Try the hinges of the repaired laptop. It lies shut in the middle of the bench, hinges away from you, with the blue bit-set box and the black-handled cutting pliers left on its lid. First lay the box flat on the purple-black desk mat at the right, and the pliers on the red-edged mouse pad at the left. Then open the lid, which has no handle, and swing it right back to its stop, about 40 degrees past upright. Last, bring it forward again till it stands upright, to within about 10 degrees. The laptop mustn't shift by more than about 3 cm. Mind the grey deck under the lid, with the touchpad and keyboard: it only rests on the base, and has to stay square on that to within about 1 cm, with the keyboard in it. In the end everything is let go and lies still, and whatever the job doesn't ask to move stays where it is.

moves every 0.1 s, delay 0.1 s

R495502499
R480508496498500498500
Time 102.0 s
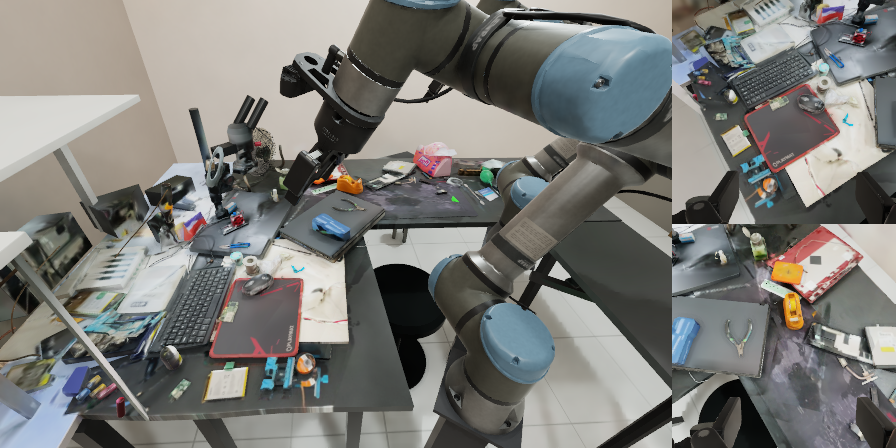C537 R574567509459588523550500587088 L489565361456587524549501587088

R457517491495501496500
R435528485492501494500
R419540477491501492500
R408553468490502490500
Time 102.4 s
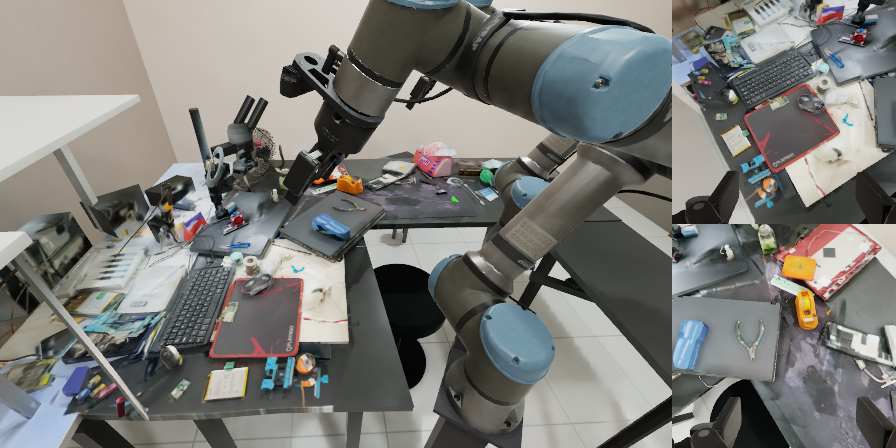C537 R558574505464592518551503586088 L489565361456587524549501587088

R403566458490503489500
R403579450490503488500
R410589443492503487500
R419596439493504486500
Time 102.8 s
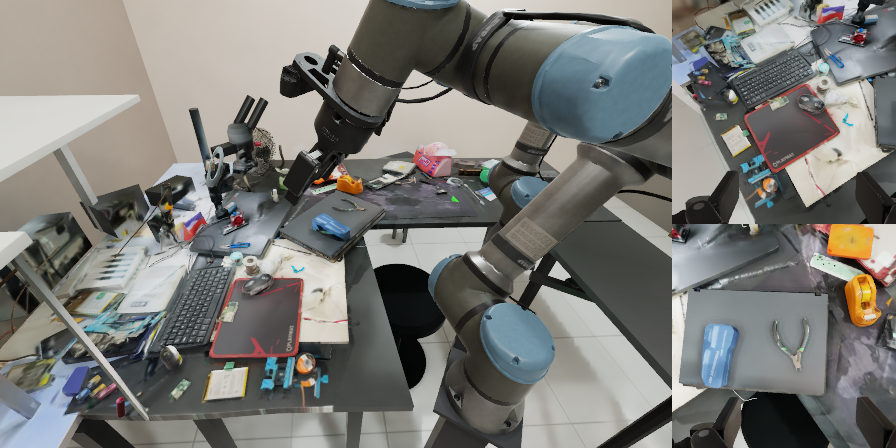C537 R525599490478597507554506584088 L489565361456587524549501587088

R433597437494504487500
R447593441495504488500
R462582448497503490500
R474565460498503492500
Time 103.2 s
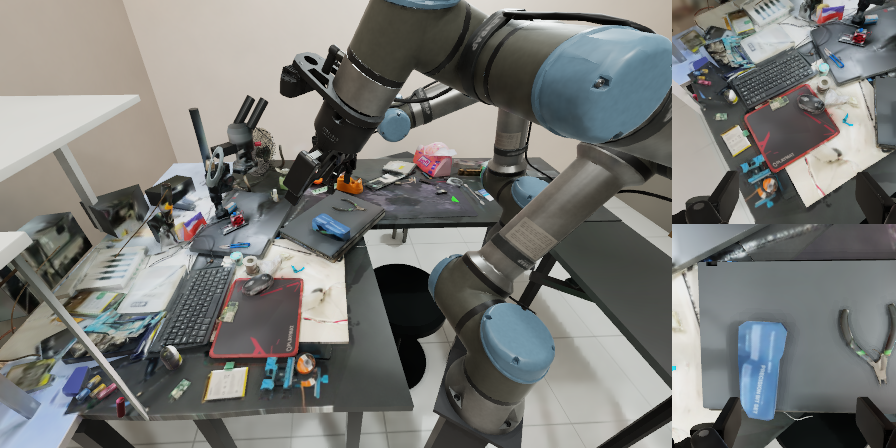C537 R502632468494600501559503581088 L489565361456587524549501587088

R486542474499501495500
R494519488
R498505497
hold
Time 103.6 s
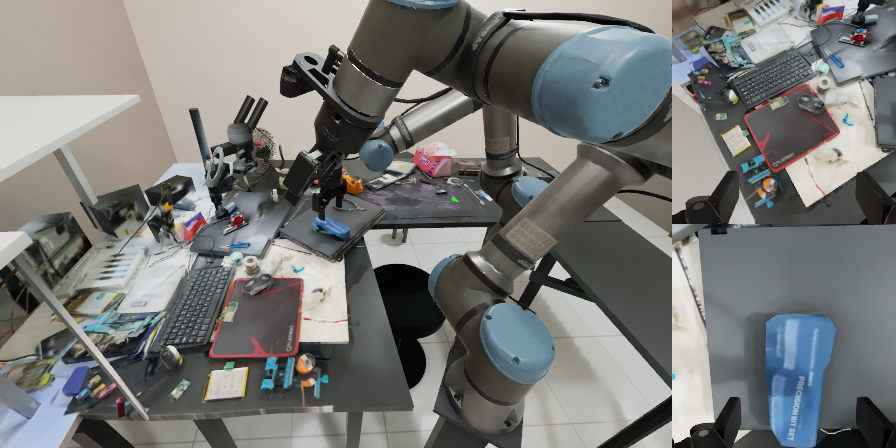C537 R497646459500600500560500580088 L489565361456587524549501587088

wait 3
R500506500
R500512500
R501517500
R501518500500501500500
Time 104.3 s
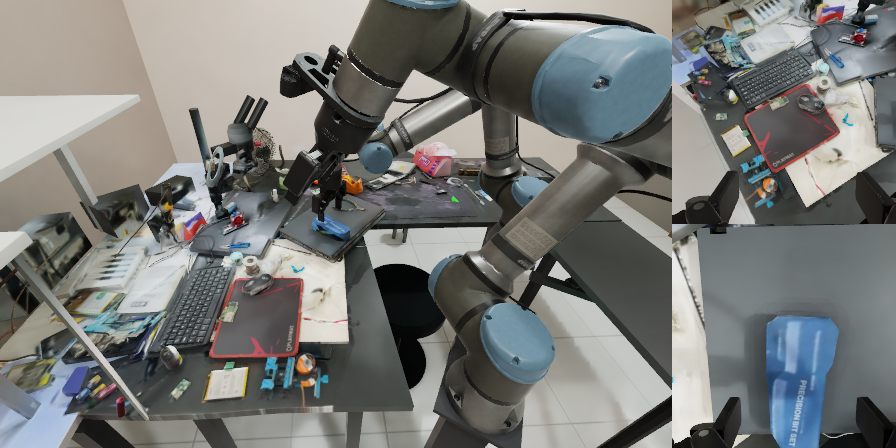C537 R496649459500600500560500580088 L489565361456587524549501587088

R501516500
R501516500
R501516500
R501517500
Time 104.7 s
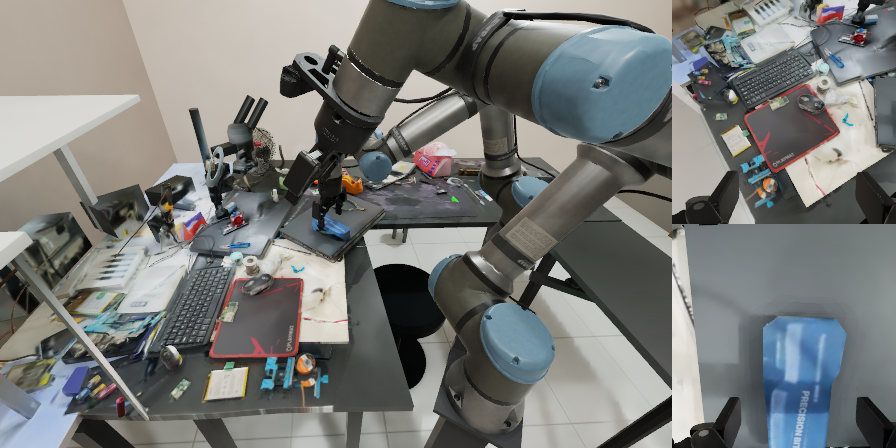C537 R497654459500600500561500579088 L489565361456587524549501587088

R501515500
R501513500
R501510500
R501507500
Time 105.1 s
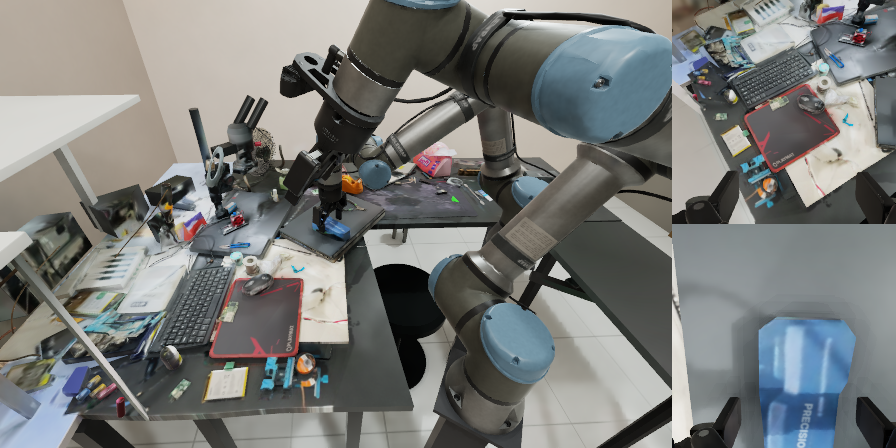C537 R497659459500600500561500579088 L489565361456587524549501587088

R501505500
R501503500500500499460
R500502500500500499460
R500501499500500499460
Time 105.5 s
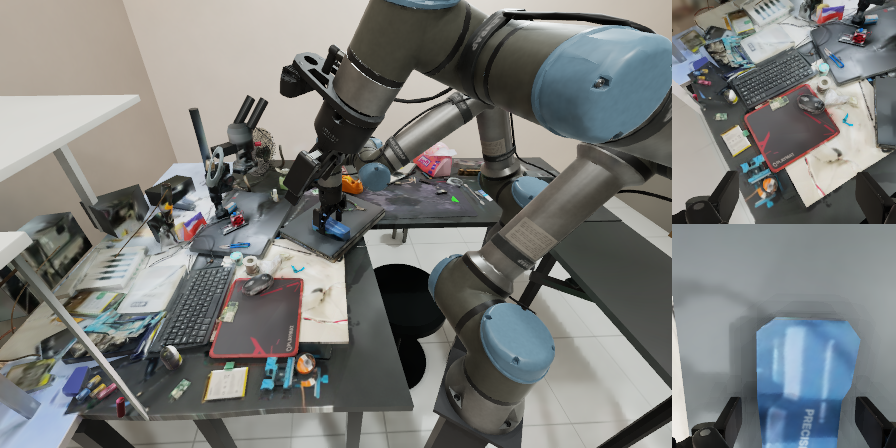C537 R497661459500600500561500579078 L489565361456587524549501587088

R500500499500500500460
R501500500500500500460
R501500500500500500460
R501500500500500500460
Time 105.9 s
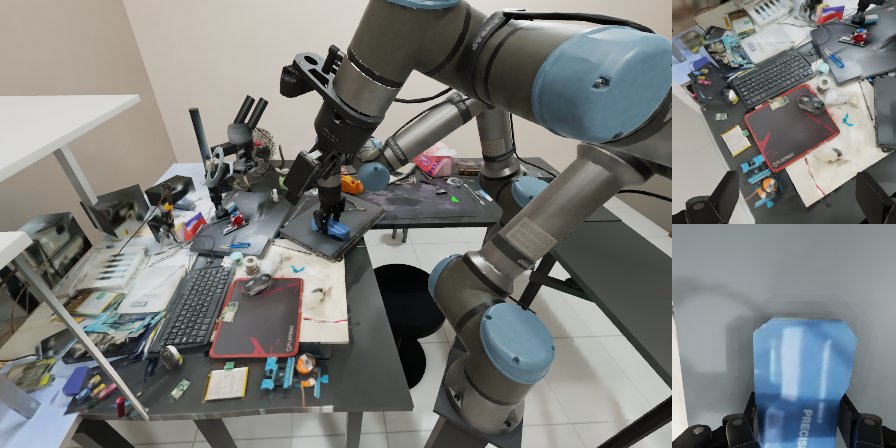C537 R497661459500600500561500579059 L489565361456587524549501587088

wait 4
R501494500
R501488500
R500483500
R499481499
R499481499
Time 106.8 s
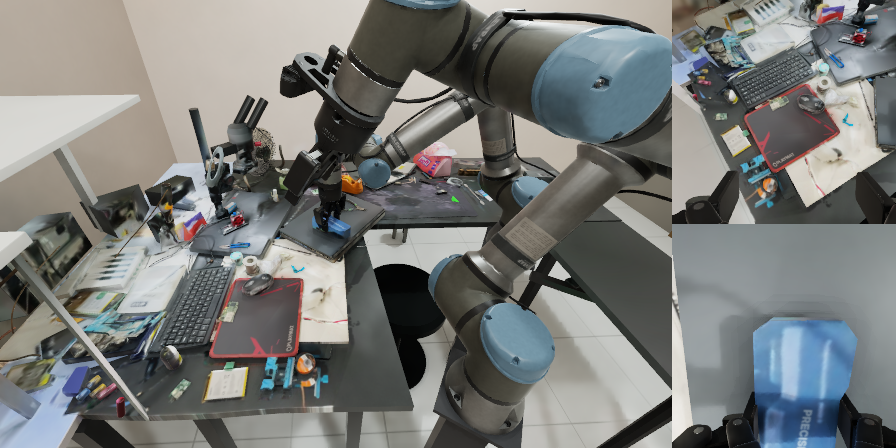C537 R497658460501600500561500579059 L489565361456587524549501587088

R499481499
R499481499
R499481500
R500484500
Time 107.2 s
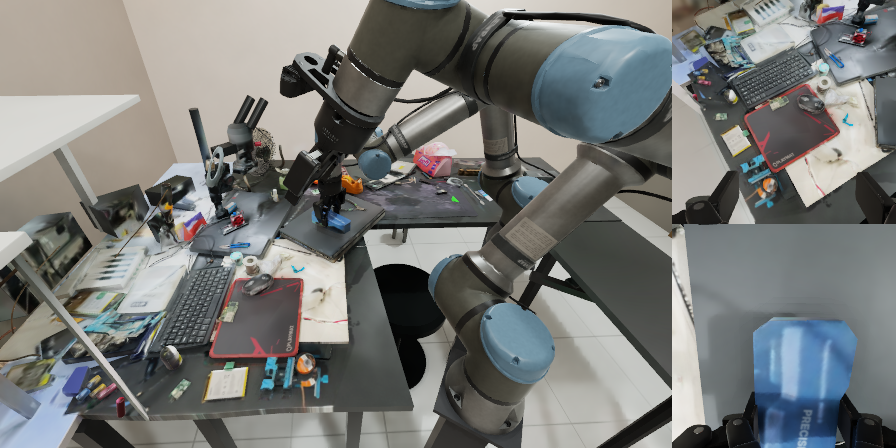C537 R497652459501600500561500579059 L489565361456587524549501587088

R499491500
R500496500
R499498500
hold
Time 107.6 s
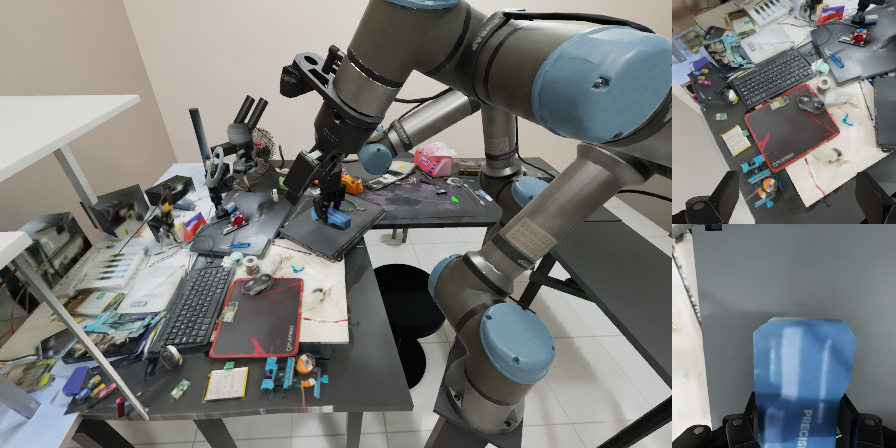C537 R497649459500600500561500579059 L489565361456587524549501587088

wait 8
R505501511
R521503543
R546508584
R575512617
R600515629
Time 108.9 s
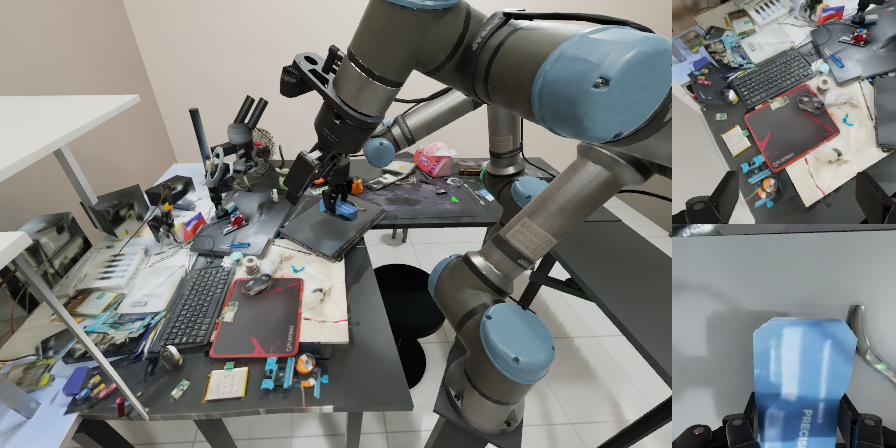C537 R507650478500600500561500579059 L489565361456587524549501587088

R572510584
R582511575
R595513568
R587512560
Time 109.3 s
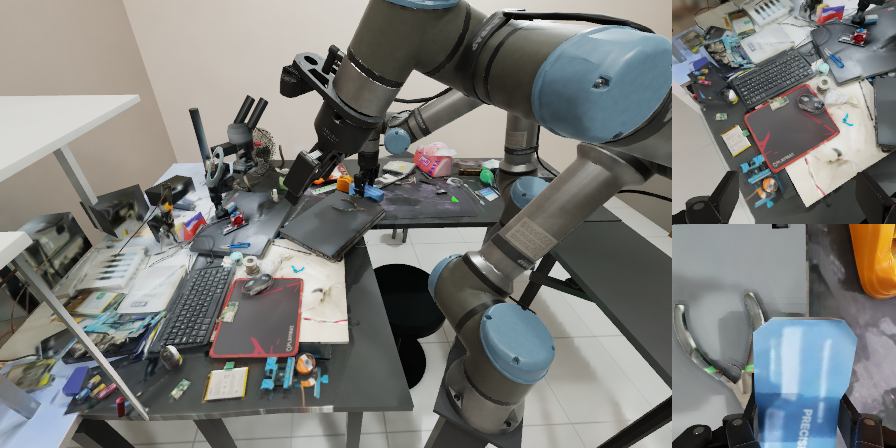C537 R536654512500600500561500579059 L489565361456587524549501587088

R577511542
R567510530
R571511529
R532505511
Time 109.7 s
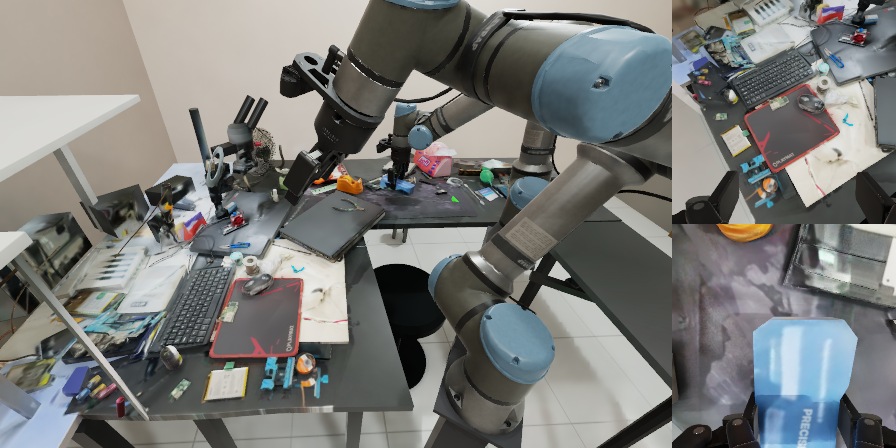C537 R567658529500600500561500579059 L489565361456587524549501587088

R508502502
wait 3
L499500502
L494500507500501498500
L488500516501503496500
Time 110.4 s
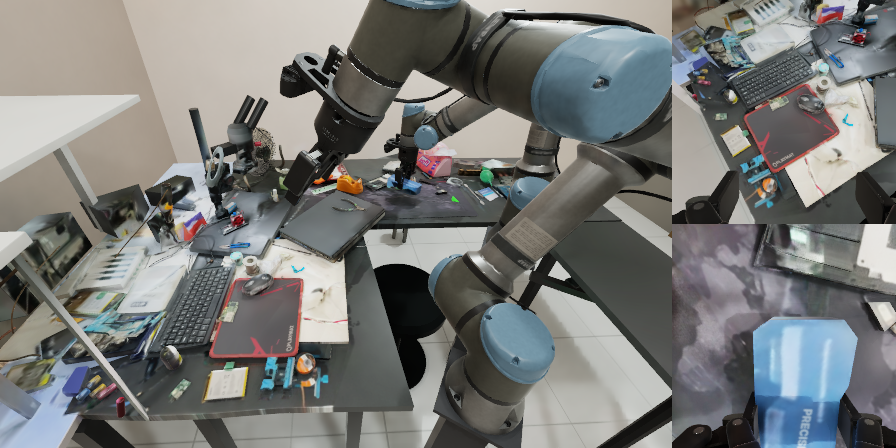C537 R571659531500600500561500579059 L489565361457587524549501587088

L480501527501504493500
L475503539501505492500
L470508552500506490500
L469514566499507489500
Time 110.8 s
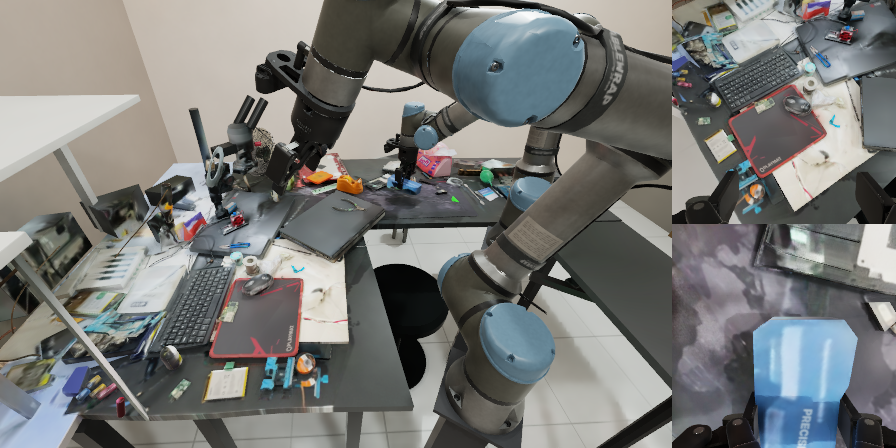C537 R571659531500600500561500579059 L482566372465590527553495585088

L470522582498508488500
L474531597496508488500
L482541611495508488500
L494551623493508489500
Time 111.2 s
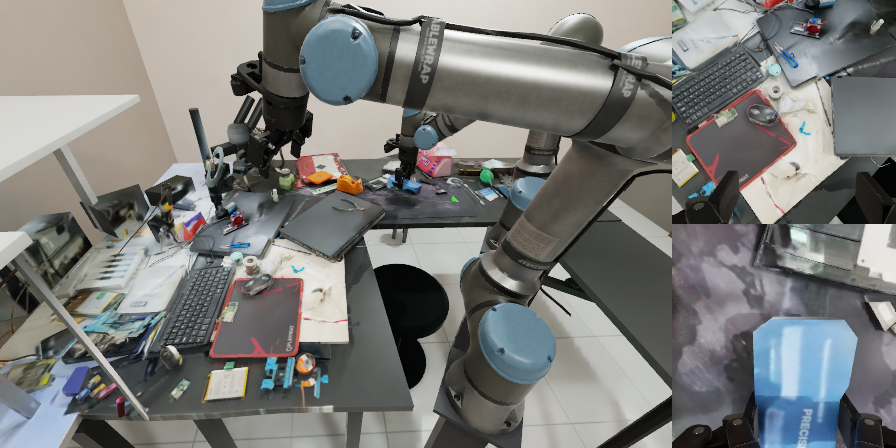C537 R571659531500600500561500579059 L471574402482595527560489580088

L510560632492509490500
L527568636490509492500
L523546587494506495500
L533550584493505497500
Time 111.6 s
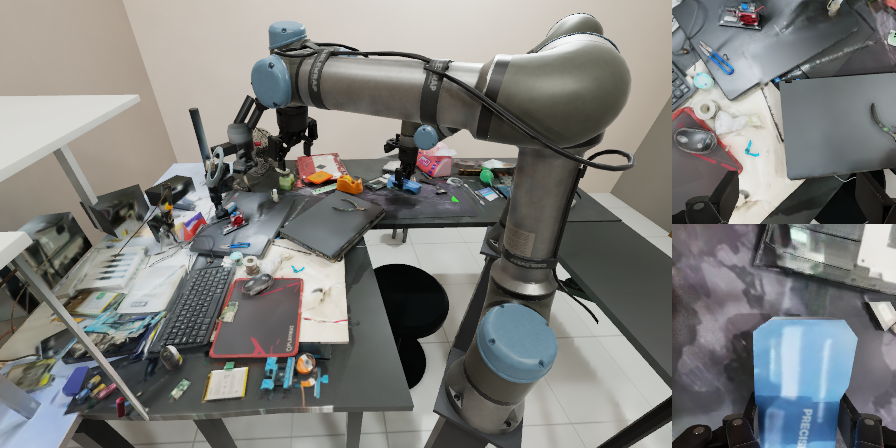C537 R571659531500600500561500579059 L475595447496598518567489574088

L545556588493506498500
L542551580493505498500
L546550569494505498500
L553553566494505499500
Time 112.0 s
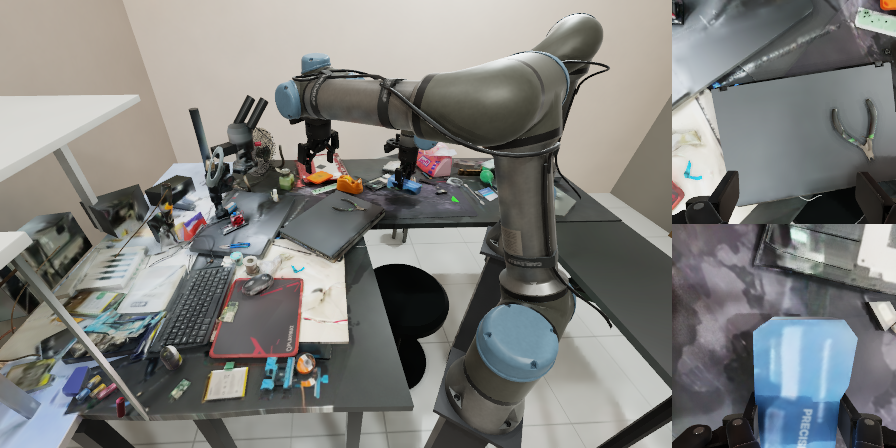C537 R571659531500600500561500579059 L489613475500599510571493570088

L574570583492507500500
L566560564493505501500
L552545545495503501500
L533528526497502500500
